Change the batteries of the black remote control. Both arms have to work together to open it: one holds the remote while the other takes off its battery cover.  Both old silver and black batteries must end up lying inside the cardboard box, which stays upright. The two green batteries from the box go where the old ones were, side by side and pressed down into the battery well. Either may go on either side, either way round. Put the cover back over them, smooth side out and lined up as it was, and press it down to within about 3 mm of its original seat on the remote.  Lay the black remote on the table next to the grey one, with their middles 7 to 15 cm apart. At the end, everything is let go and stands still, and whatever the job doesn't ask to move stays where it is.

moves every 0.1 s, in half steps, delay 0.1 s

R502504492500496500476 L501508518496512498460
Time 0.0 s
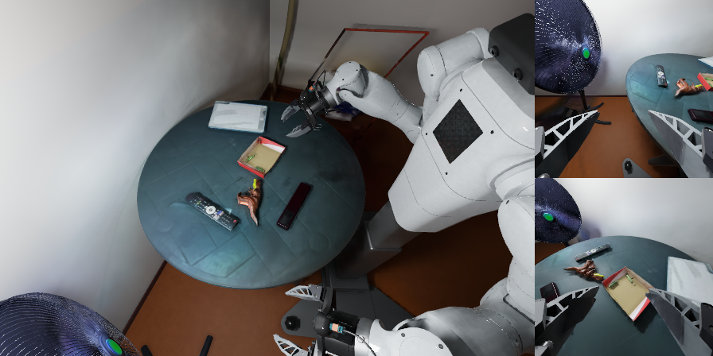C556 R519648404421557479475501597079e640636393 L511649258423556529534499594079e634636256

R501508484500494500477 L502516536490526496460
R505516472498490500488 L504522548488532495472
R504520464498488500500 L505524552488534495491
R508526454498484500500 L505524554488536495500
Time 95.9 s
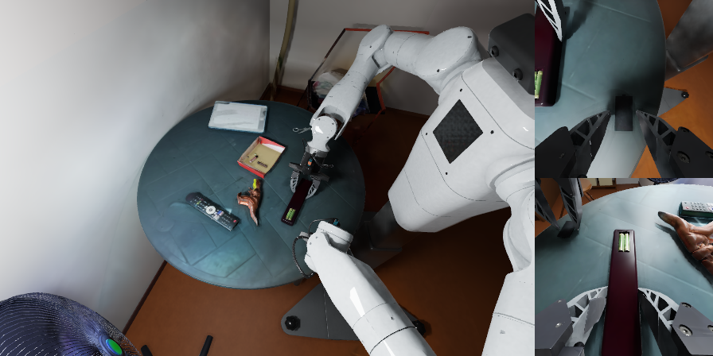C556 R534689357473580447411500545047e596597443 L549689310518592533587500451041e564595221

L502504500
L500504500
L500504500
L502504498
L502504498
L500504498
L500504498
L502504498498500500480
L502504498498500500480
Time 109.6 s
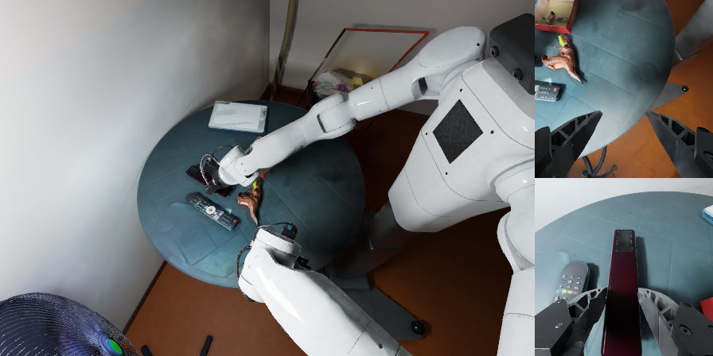C556 R453684366451581532554500584047e552616382 L515663295516593534590500457069e560583220

hold
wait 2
R500510500
R500516500
R504518500
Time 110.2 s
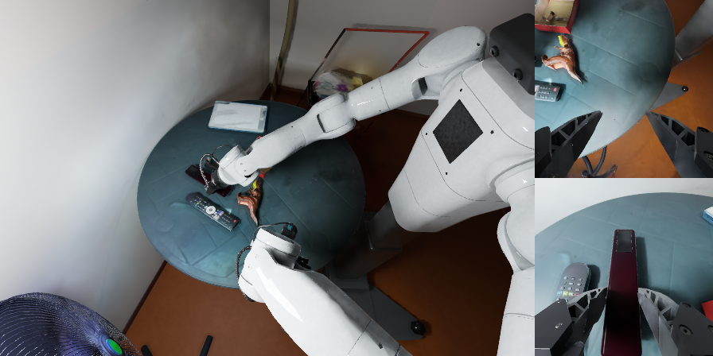C556 R452685366450581532554500584047e552616382 L515663295516593534590500457069e560583220

R504514496
R504514498
R504516498
R504516498
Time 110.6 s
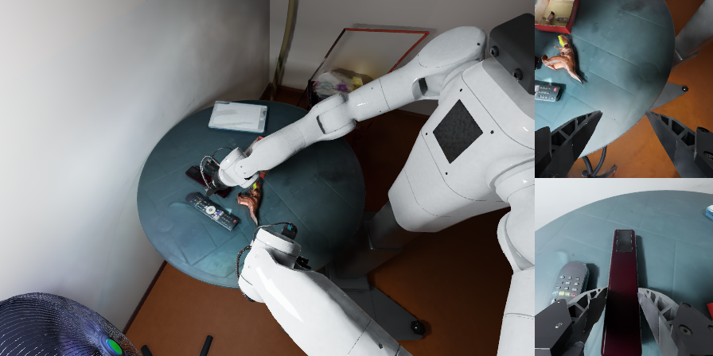C556 R452687366450581532554501584047e552616381 L515663295516593534590500457069e560583220

R504514498
R504514498
R504510498
R504506498
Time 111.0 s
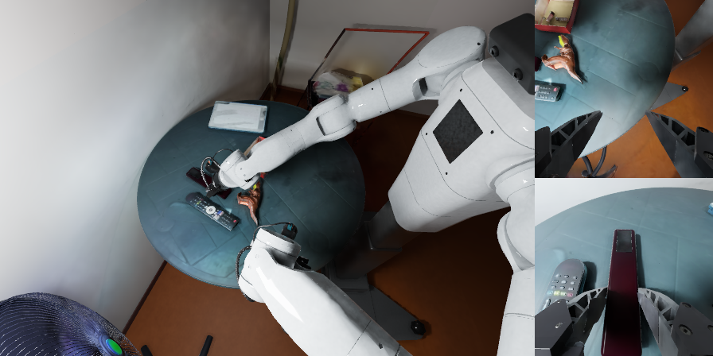C556 R452688366450581532554500584047e552616380 L515663295516593534590500457069e560583220

R504506498
R504506498
R504504498
R502504498
R502504500
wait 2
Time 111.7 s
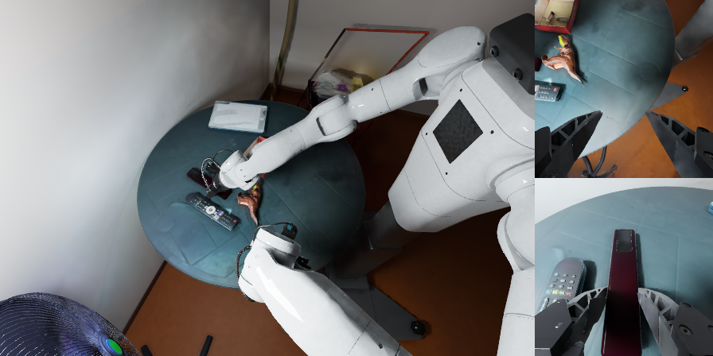C556 R452689366450581532554500584047e552616380 L515663295516593534590500457069e560583220

hold
R502502500500500500516
R500500500500500500516
R500498500500500500511
hold
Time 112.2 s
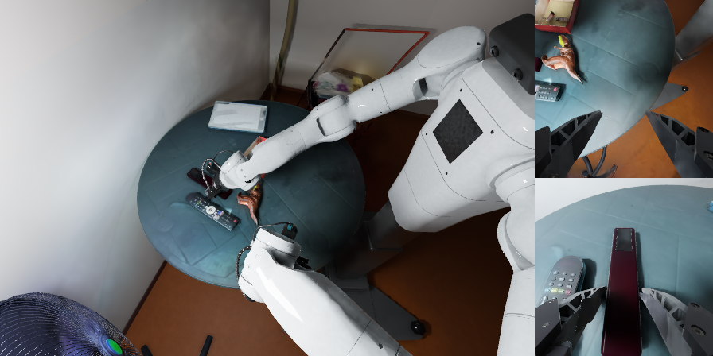C556 R453689366451581532554500584061e552616380 L515663295516593534590500457069e560583220

hold
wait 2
R500480502
R500460502
R504448496
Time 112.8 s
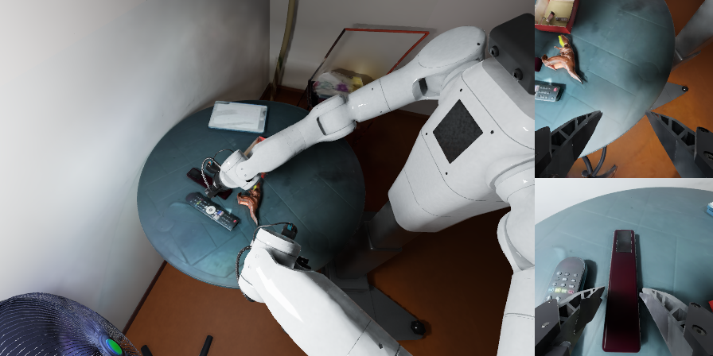C556 R453686366451581532554500584061e552616382 L515663295516593534590500457069e560583220

R506442494
R519428483
R535418476
R537420470
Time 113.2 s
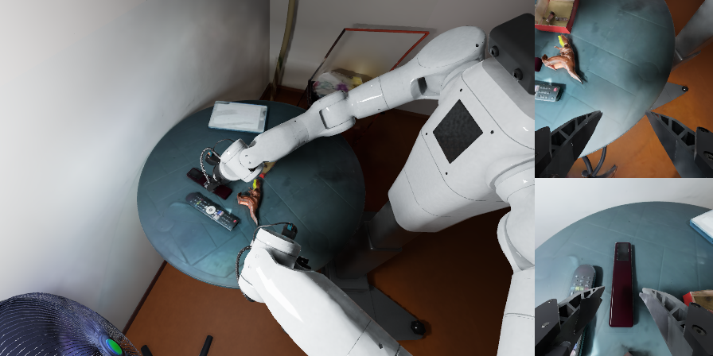C556 R458671363451581533555499584061e553616387 L515663295516593534590500457069e560583220

R535426472e512514503
R525448481e487472531
R515470483
R498474510506498504500
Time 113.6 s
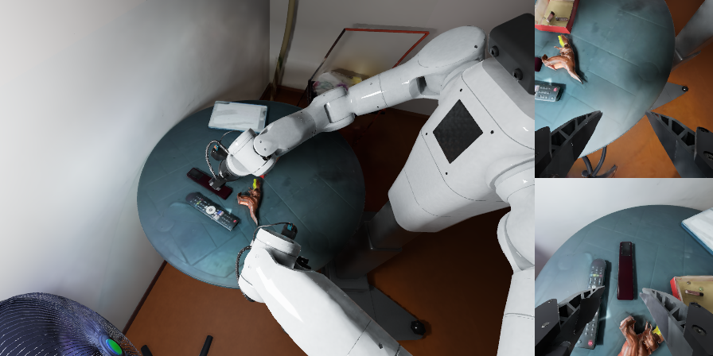C556 R464661358452582530555501584061e553614391 L515663295516593534590500457069e560583220

R492482508504500504500
hold
hold
hold
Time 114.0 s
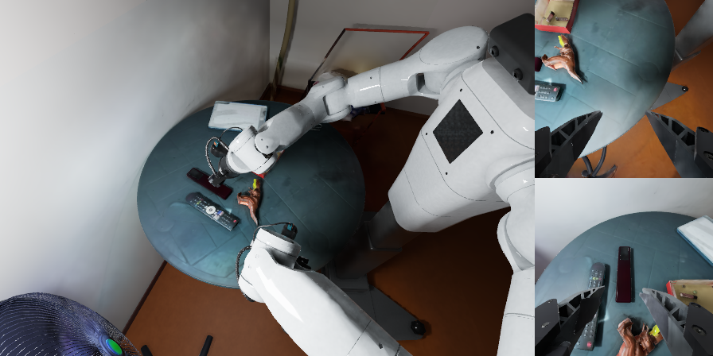C556 R463659359450581532554501584061e551610394 L515663295516593534590500457069e560583220

hold
hold
hold
hold
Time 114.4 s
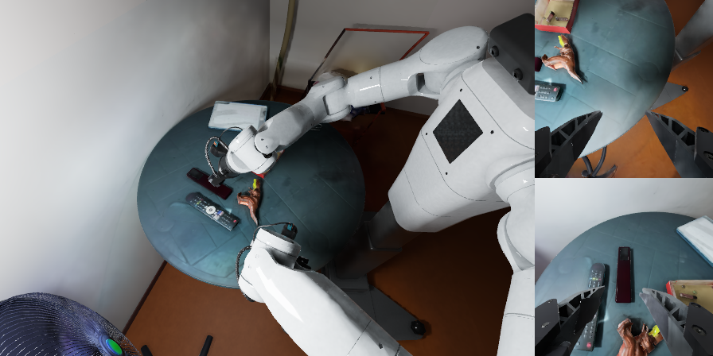C556 R463659359450581532554500584061e550610394 L515663295516593534590500457069e560583220

hold
hold
hold
hold
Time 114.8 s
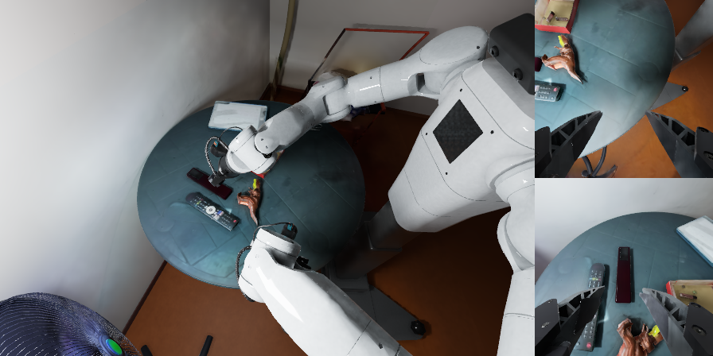C556 R463659359450581532555500584061e550610394 L515663295516593534590500457069e560583220

hold
hold
hold
hold
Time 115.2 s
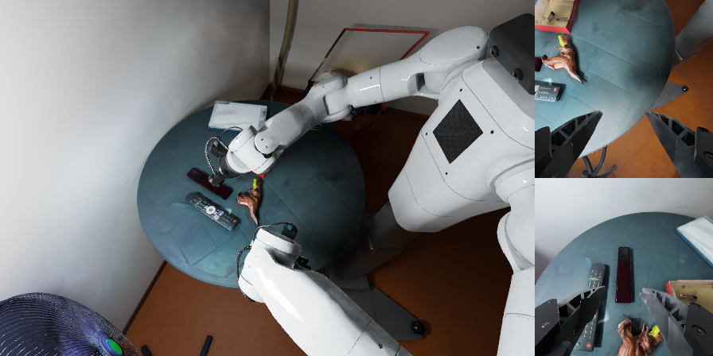C556 R463659359450581532555500584061e550610394 L515663295516593534590500457069e560583220

done
